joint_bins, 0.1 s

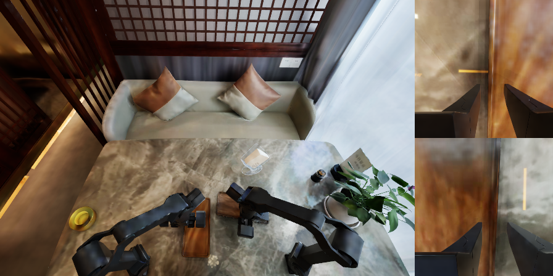R joints 48 91 54 -53 0 149, 173 -119 39, 1 0 -100, -98 19 -1, 25. L joints -48 83 46 -52 0 -46, 150 143 38, 1 -2 -100, -3 -100 2, 25. Camera -42 61 877, 63 -2 -78, -1 -100 2

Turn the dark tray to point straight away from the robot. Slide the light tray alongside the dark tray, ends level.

128 128 127 130 128 128 77 128 129 127 130 128 128 76
